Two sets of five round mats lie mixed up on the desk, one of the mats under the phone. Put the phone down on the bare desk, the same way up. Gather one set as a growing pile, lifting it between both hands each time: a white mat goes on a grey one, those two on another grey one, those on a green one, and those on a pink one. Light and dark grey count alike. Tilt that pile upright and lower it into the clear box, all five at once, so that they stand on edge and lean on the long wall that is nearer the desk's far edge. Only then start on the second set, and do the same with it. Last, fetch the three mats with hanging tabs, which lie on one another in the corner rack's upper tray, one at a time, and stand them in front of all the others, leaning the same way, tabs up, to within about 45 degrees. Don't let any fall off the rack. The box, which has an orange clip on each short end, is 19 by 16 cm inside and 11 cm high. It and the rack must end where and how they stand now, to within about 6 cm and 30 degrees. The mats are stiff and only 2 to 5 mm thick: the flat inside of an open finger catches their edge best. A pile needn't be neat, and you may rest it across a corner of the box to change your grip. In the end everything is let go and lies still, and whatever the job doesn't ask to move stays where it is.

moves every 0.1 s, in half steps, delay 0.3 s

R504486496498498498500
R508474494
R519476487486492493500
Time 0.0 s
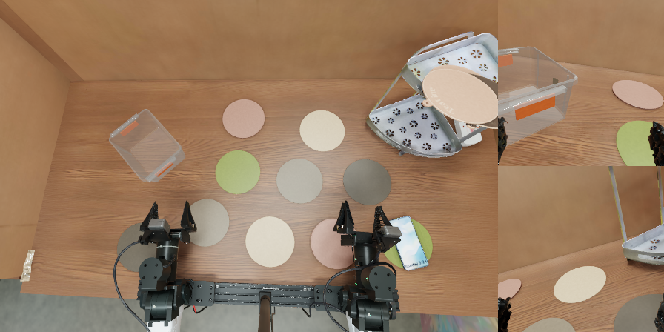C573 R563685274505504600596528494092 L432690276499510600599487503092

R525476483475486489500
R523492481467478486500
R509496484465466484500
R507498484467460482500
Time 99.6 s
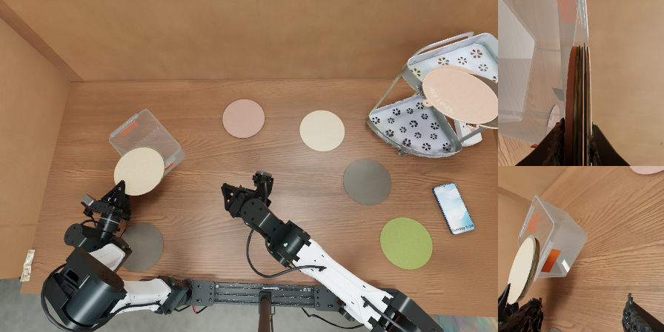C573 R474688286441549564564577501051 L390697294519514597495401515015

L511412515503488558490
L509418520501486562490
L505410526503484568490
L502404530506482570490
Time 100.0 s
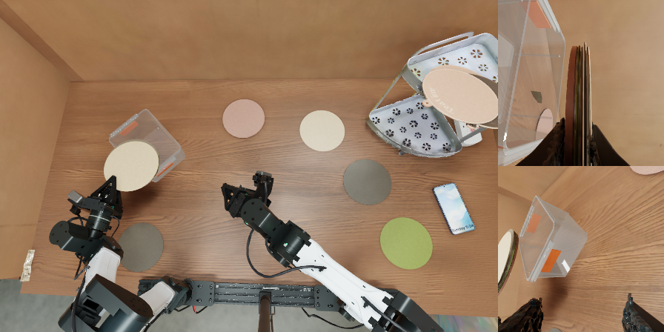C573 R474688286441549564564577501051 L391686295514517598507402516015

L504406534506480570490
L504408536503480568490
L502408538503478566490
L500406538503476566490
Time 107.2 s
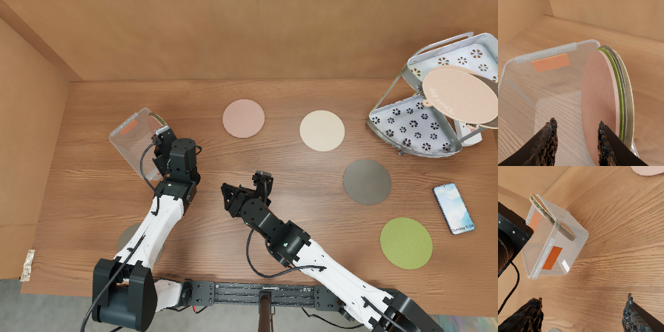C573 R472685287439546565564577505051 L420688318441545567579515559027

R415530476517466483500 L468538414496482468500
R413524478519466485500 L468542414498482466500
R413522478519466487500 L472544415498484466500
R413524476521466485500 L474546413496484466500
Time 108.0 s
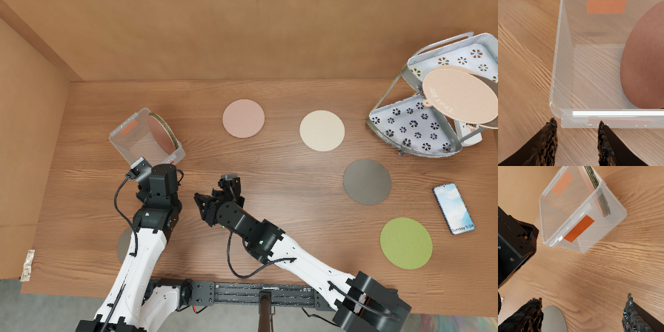C573 R450692281427545552566566536051 L410695292446565554570498572027

R414532472519464487500 L484556415492488466500
R416536470521464485500 L486554417492490464500
R414540468521464485500 L486556415492490464500
R418540470519464485500 L490556418490492466500
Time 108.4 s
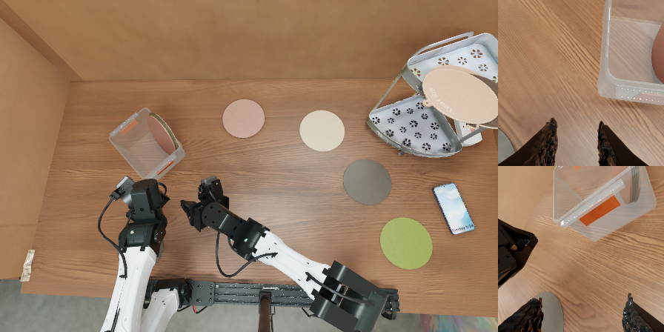C573 R440696278423546543563558551051 L405700280453575547561490578027

R418542470519464485500 L494558420490494466507
R418544468519464483500 L494558420490496466507
R420544468519464485500 L496558420490498466500
R420546466519464485500 L498558424490500466500
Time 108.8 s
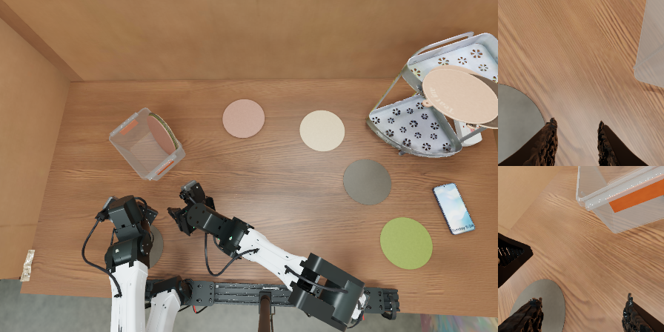C573 R430700275420547536558550564051 L400705269460582540551483584031

R420548466519464485500 L500560426490502464500
R426546468517466487500 L504558432492504466500
R424548464517464487500 L501554432494504466505
R420552464519464487500 L495546432496504468505
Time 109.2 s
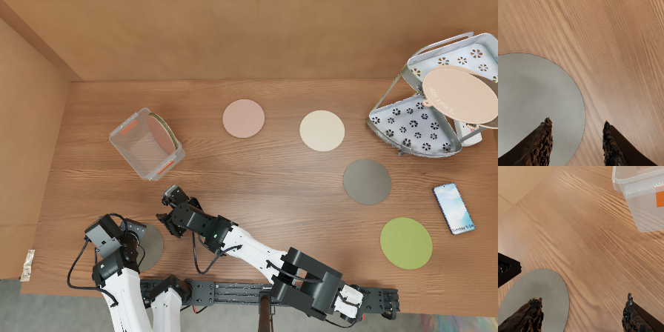C573 R419705272418551528551540576051 L394711256470590532538480590033

R422552464519464487500 L491538438499504472500
R426556462519464487500 L487536445501506474500
R430554464517466487500 L483530449503506478500
R436550467515468489500 L484524455503506480500
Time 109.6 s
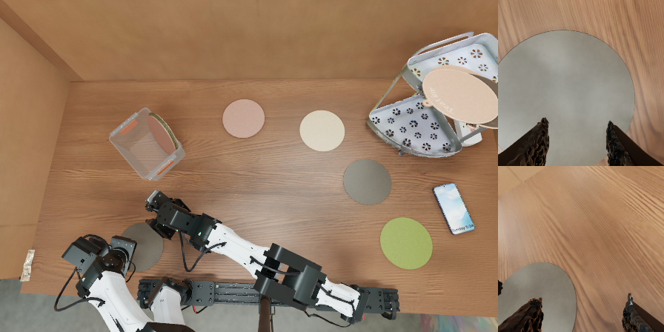C573 R409711269418554519540531586051 L391718243484595526526479594038

R444546469514472491500 L486518463503508486500
R461538474510480495500 L491510480504508494500
R469538476508482496500 L493510486504508496500
R473540475506484494500 L495512488504506496500
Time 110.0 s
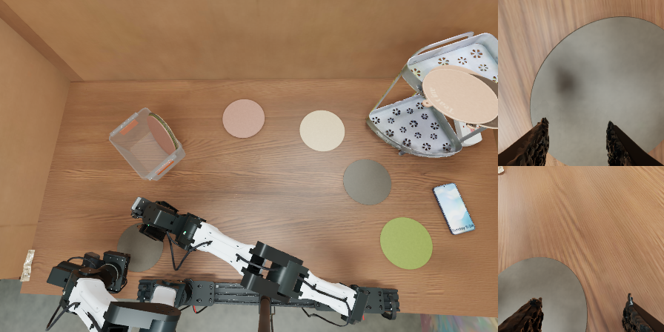C573 R399716266419558512529522593051 L387724233497597524519477595038

R471542475506486494500 L495516486504504494500
R475544475504486496500 L495514488
R477544475504488496500 L492510492504502500500
R481540477502490496500 L494504496
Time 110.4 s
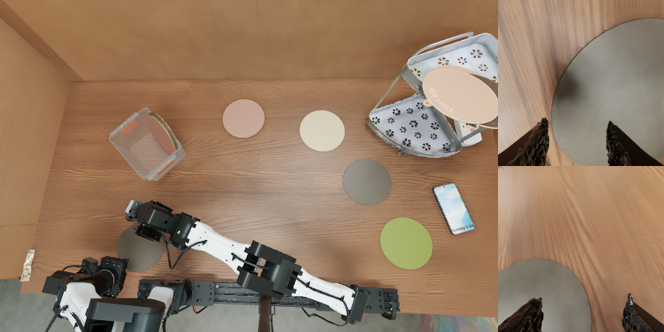C573 R397717266419558510525518595051 L387726230501597523518477596038

R487540479500492494500 L502504500504504500500
R491542478500492494500 L508504502
R495544478500492494500 L512508501504504498500
R495544478498492494500 L514506501
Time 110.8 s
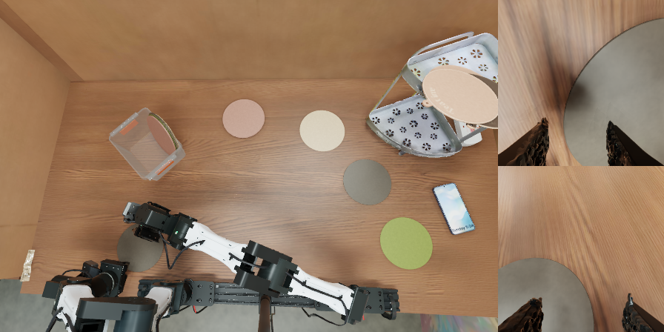C573 R395719265420559509523517596051 L386728228503597523518477596038

R495544478498494494500 L514506501
R493544480498494494500 L512506501
R495544480498494494500 L512506501
R495544480498494494500 L512506501
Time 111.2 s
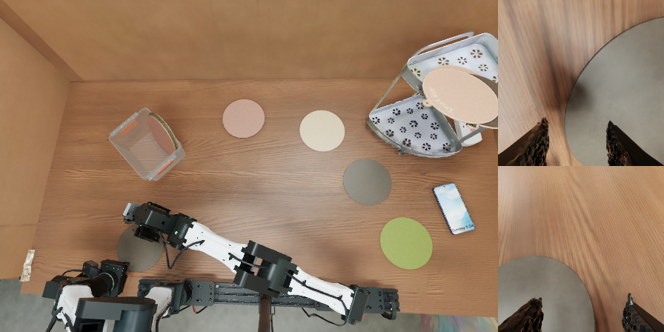C573 R395719265420559508522517596051 L386728228503597523518477596038

R495542480498494494500 L514506503
R493534482498494496500 L514508501
R493516488 L512506501
R494496496 L506502500
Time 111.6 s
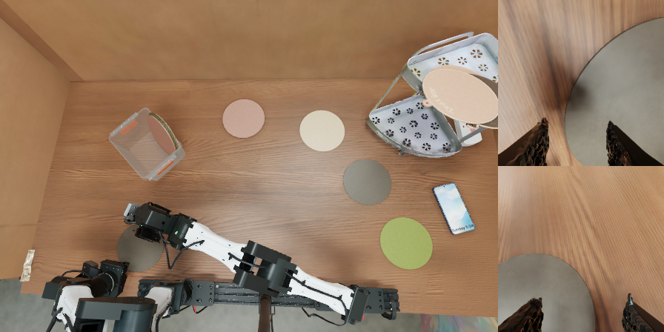C573 R395724263421561507521517596051 L387728228503597524519476595038

R496486502
R498490502
R500496502
R500496502
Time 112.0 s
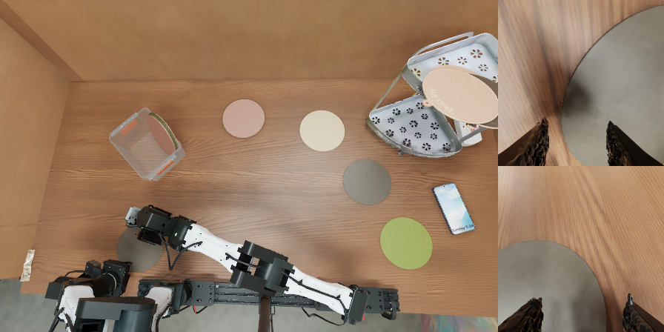C573 R395725262421561505520517597051 L388729228504597525519475595038

R500494502
R500496502
R500496502
R500496502
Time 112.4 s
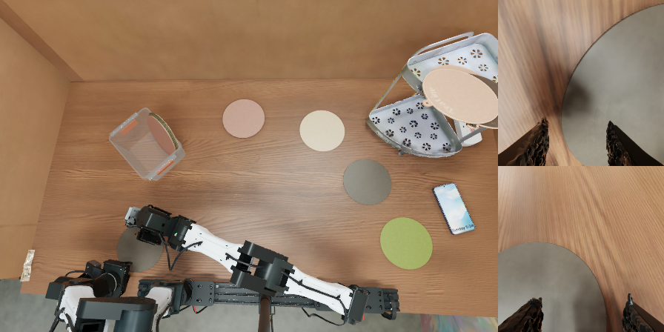C573 R395725262421561505520517597051 L388729228504597525519475595038

R500496502
R500496502
R500496502
R500496502
R502506500 L502504500
R502512500 L504508500500500498500
R504518498500502498500 L504510500
R508528498 L504510500
R510534495 L506512500
R510540495500502494500 L506512500500500494500
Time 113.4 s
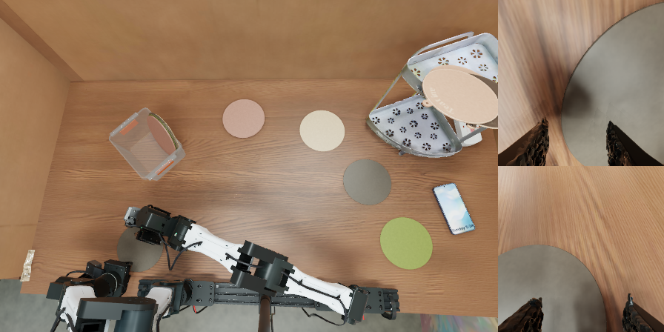C573 R394725262420560505519517597051 L388729228504597525519475595038

R514548493498502492500 L506512500
R514546495498502492500 L506510500
R514546495498502492500 L504508500
R512544495498502492500 L504506500
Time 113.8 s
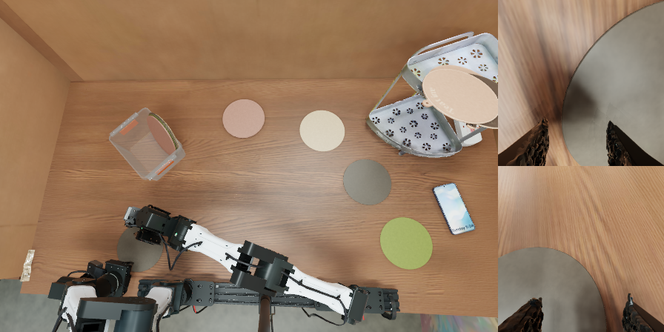C573 R394725262420559506519517597051 L389730228504597525519475595038

R512544495498502492500 L504506500
R512544495498502492500 L504506500
R512544495498502492500 L504506500
R512540495498502492500 L502504500
R508532498500502494500
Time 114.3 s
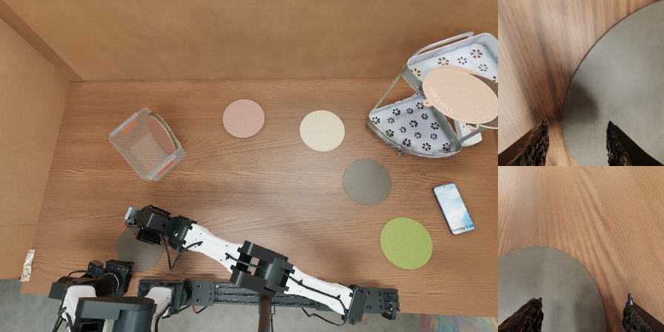C573 R394726262420560505519517597051 L389731228505597525519475595038

R504516498
hold
R498496498
R498494500
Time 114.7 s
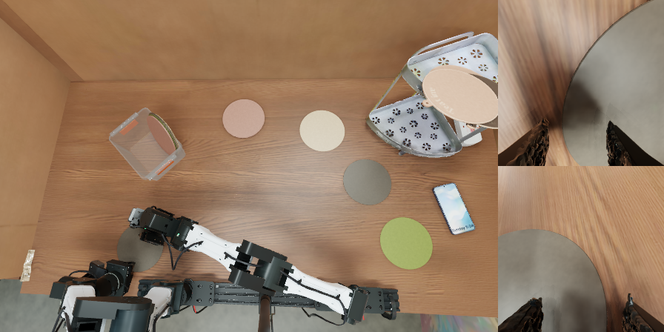C573 R396731261422562505520518596051 L389731228506597525519475595038

R500496502
R500496502
R500496502
R500496500
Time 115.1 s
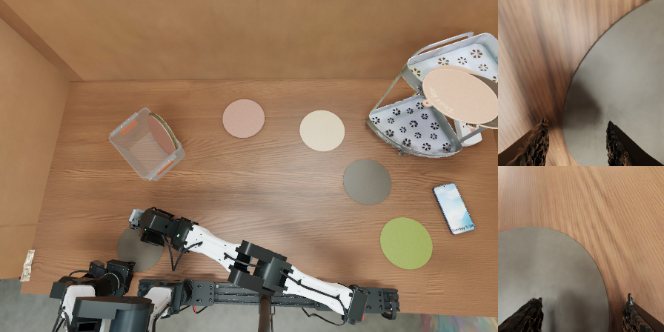C573 R396731261422562505520517596051 L389731228506597525519475595038

R500496500
R500496500
R500494500
R500494500
R498494500
R498492502
R498492502
R496502496 L500504504
R495514490 L501510510500498500500
R495518486 L503512512
R501524484 L511512511
R501528484496500496500 L515512511
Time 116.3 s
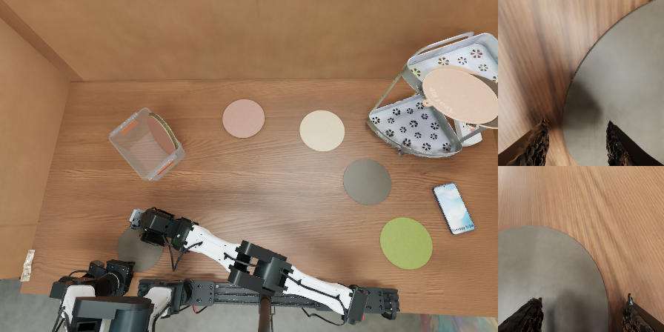C573 R395730261421561506520517597051 L388731228505597525519475595038

R503530488 L517512513
R501528482496498496500 L521510515500498494500
R501530472494496496500 L523508519504500494500
R500526458494492496500 L525508521508500492500
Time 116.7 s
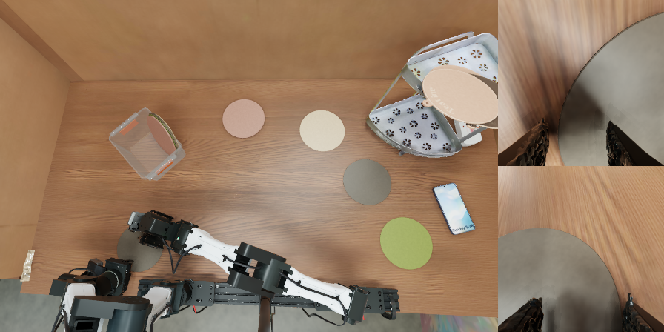C573 R394731259420560505519517597051 L387732230503597525519475595038

R499524448492488496500 L525506525510500491500
R497510434488482497500 L524500531514500491500
R494496418486478497500 L522494537518502493500
R489482410486474499500 L518484543522502493500
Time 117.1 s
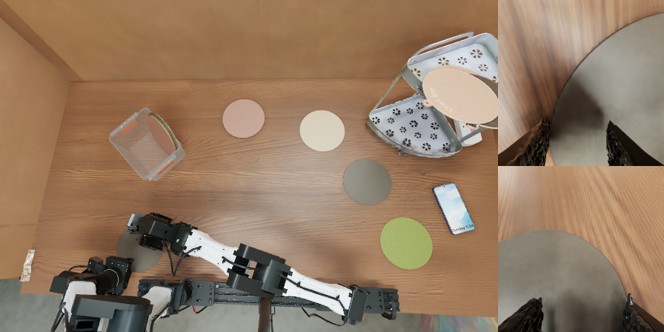C573 R394731258420560505519517597051 L387732231503597525520475595038

R483466403484472501500 L514476547524502495500
R484456415486474503500 L508466544522502497500
R485444439488480505500 L504458536518500499500
R494436468492488506500 L500452534514500503500
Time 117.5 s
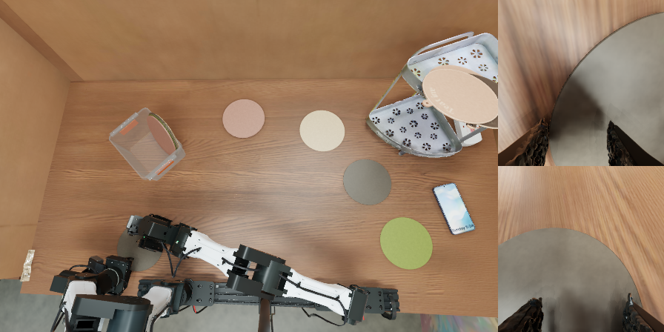C573 R393731253421561501516519597051 L388732233504596528520472594039

R499426488494494508500 L495452526508498506500
R514416505497500510500 L515456527504500504500
R529410521497504510500 L530458533504500500500
R550412535497508512500 L553462547504504498500
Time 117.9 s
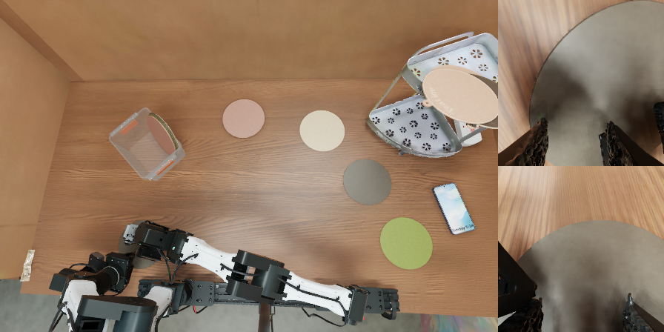C573 R393730248422562495511522597051 L390727236507594534520466592039

R564416545499510512500 L571468554504504496500
R579428550499512510500 L585482560502506494500
R583442550499512510500 L597498557499504490500
R583456552496512508500 L597506551497502488500
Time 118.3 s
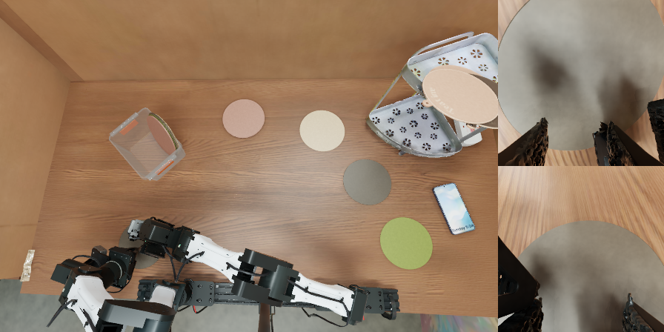C573 R403723253421561500518523596051 L399720244508594534529465589039

R585464566496516506500 L591506547495502488500
R583462566498516508500 L581502548496502492500
R579460560498516508500 L577500550496500496500
R579460558498514508500 L577498550496500498500
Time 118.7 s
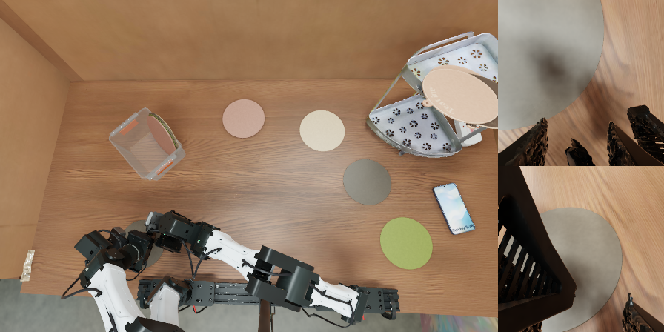C573 R417722261421560506525524594051 L414719255516593534538462585039

R581464558498514508500 L575496552494500498500
R589466561500516508500 L577496558494502500500
R593466565502516508500 L580490568496504502500
R600464573503518510500 L590486579500508504500
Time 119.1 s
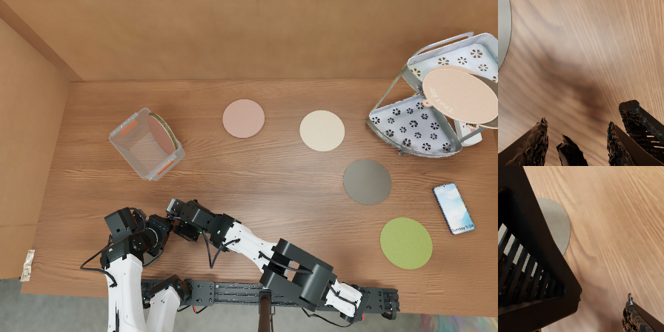C573 R431721269421560513533525591051 L429718265522592532546461580039

R606464577503518510500 L598484585500510504500
R618470580502518508500 L611486590500514504500
R626472584504518506500 L621486594502518504500
R631472585506520506500 L625486598504520504500
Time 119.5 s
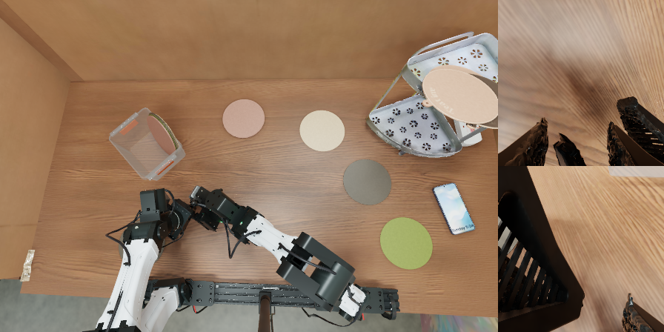C573 R446721279422559521543526586051 L444718275526592529556461573039

R631474585506522506500 L627486598506522504500
R616490574504520504500 L613498586506520504500
R603508565502516504500 L600508577506518504500
R572524542500510502500 L569518555504510504500
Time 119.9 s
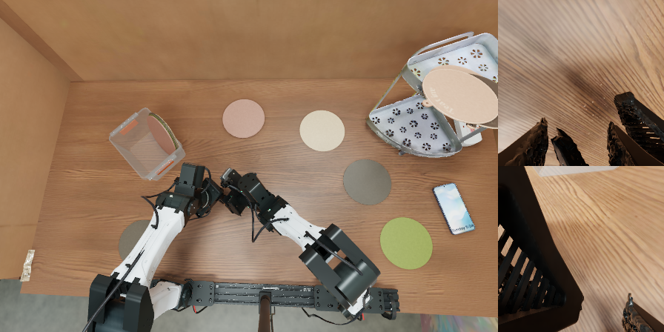C573 R469721294427559533557526578051 L467717290531592523568462563039

R549534527498506500500 L548520542504506504500
R541544524500508496500 L509532512499500510500
R547550528500512492500 L486542493495496516500
R567536549505522486500 L458546470491494522500
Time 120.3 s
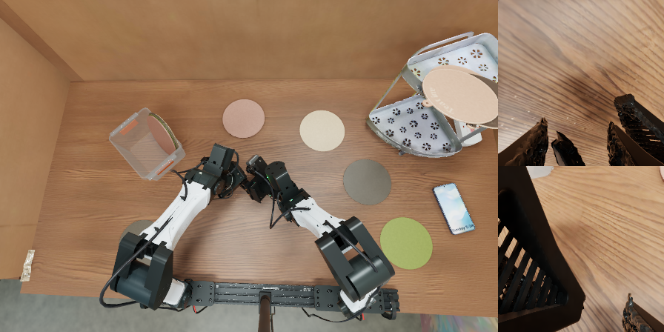C573 R482723303430558542565525572051 L480720300534592521573460555039

R581520566511530483500 L438552453487492527500
R573506560509524486500 L433542443485492523500
R562500547505518490500 L441522447489494517500
R537500528502508494500 L461502472497496510500
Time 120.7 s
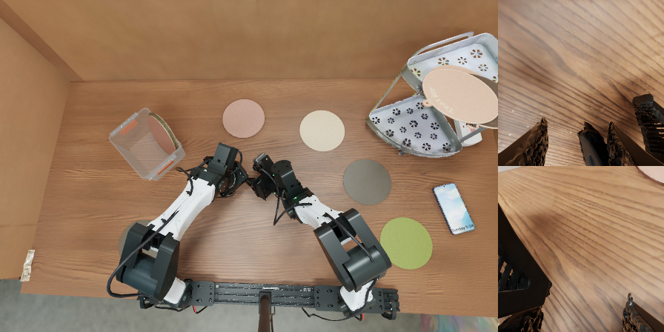C573 R491728309437560550572521566051 L476727297526595517575469558039

R519496519 L477490487502498508500
R511494515 L486490495504498508500
R509492516 L486492493502498508500
R509492516 L486492493502498506500
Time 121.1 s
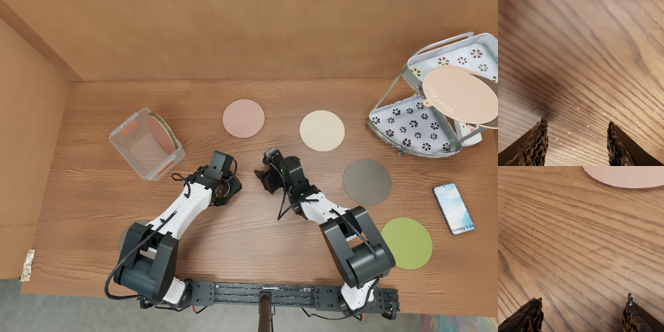C573 R496729312442562553576519562051 L472729292523596513575474561039

R509492516 L488492495504498506500
R507490516 L490494495502500506500
R503492512 L492498496
R500496506 L496502496
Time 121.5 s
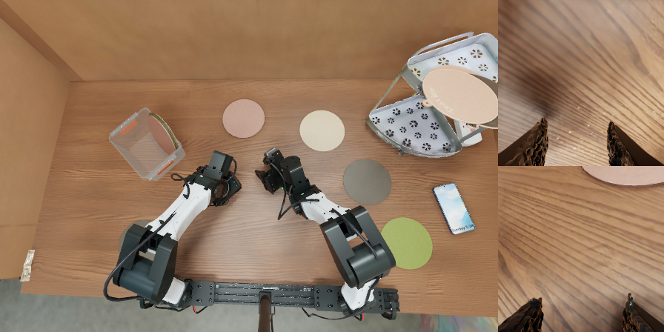C573 R497729313443562554577518561051 L471728292522597514575474561039

hold
hold
hold
hold
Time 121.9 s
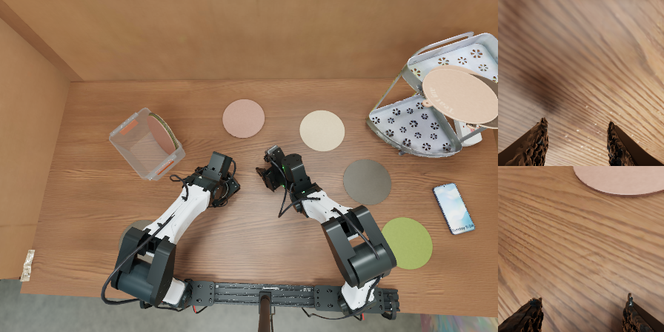C573 R497728314443561554577517562051 L470729292520597514575476561039

R496482500502500500500 L500488500502500498500
R492464502504500502500 L498478498504498498500
R466448498508496504500 L479476485504496498500
R440428495514492507500 L460480470502492500500
R428422494514492507500 L450488465498490500500
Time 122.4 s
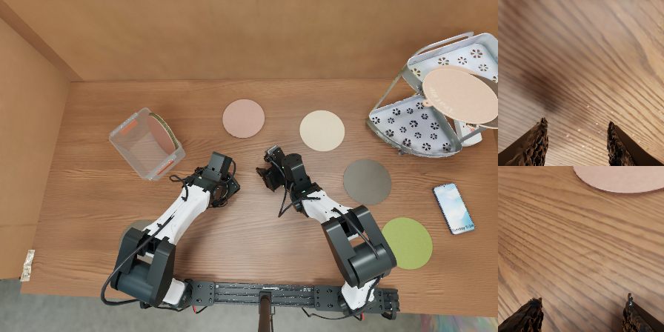C573 R498729314443563553577517561051 L470727292520597515575475561039

R417442474510490507500 L446494461498490500500
R416464464504490506500 L442498459498490500500
R418478458500492504500 L440500457498490500500
R416484458500492502500 L442502457498490500500
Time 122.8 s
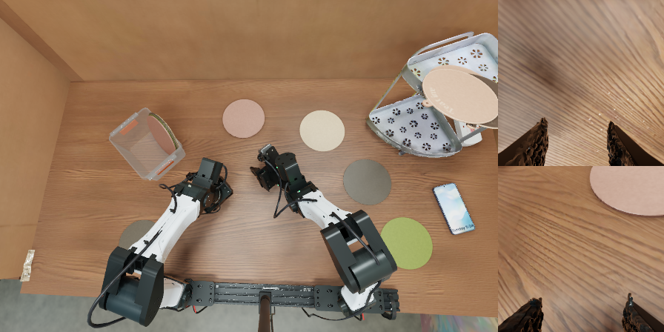C573 R488722312439560552573516567051 L461724285519597517572474565039

R418496458498492500500 L442502455498490500500
R424508458496492500500 L444504455498490498500
R424512456496492498500 L444502455498492498500
R424516454494492498500 L444504455498492498500
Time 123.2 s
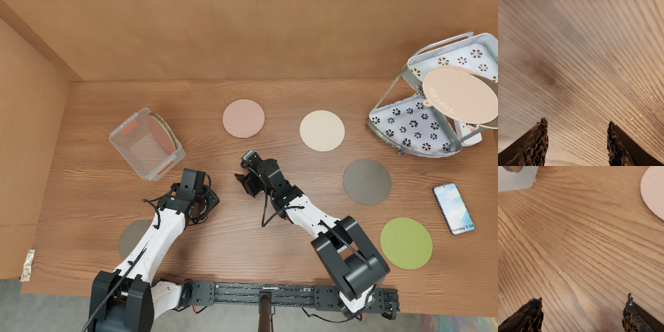C573 R474719306435559548568516572051 L450723278517597519567475570039

R419508452496492498500 L446504455498492498500
R418504454498492500500 L446504455498494496500
R417506452498492500500 L446504453498494496500
R421508452496492500500 L450504455498494496500
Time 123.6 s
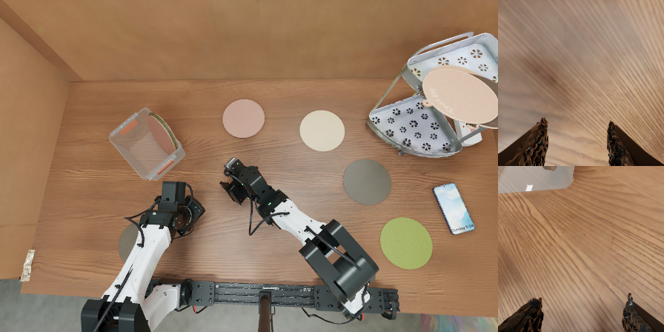C573 R462720299432559543563516576051 L439723270513597520562476575039

R421510452496492498500 L450504455500496496500
R421510452496492498500 L450504455500496494500
R419508452498492500500 L450504457500498494500
R419510450498492500500 L452504458500498494500
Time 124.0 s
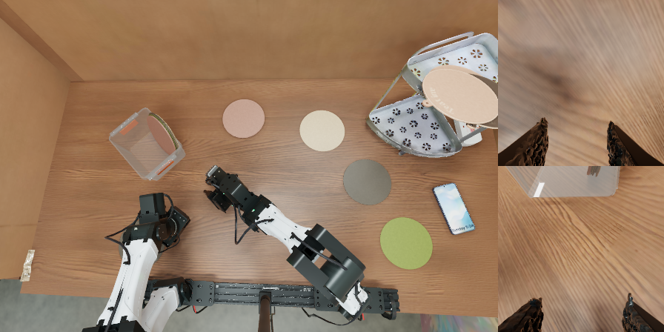C573 R451719293430560539558516580051 L429724263511597521556477579039

R419512450498492498500 L452504458502500494500
R421512450498492498500 L452502458502500494500
R421512450498492500500 L446500461504500496500
R419512448498490500500 L440498467504500498500
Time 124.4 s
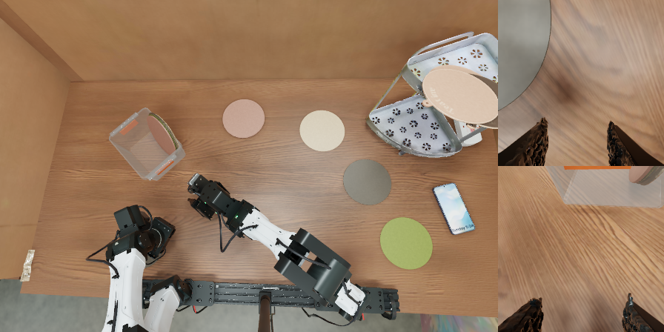C573 R438719286427559535553516583051 L418724255509597521549477584039

R421514448496490498500 L438496471506502498500
R421516448496490498500 L438496471506502496500
R419514446498490500500 L431492474508502500500
R421514446498490500500 L425490478508500502500
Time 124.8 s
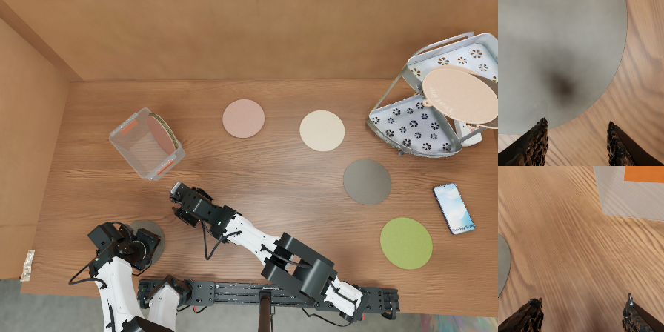C573 R425719280425559530547516587051 L408725247508598520543478588039

R421518444498490498500 L423492476508500504500
R427520448498492498500 L425494478508500504500
R436520453498494498500 L431494482508500504500
R448520459498494498500 L437494489510502505500
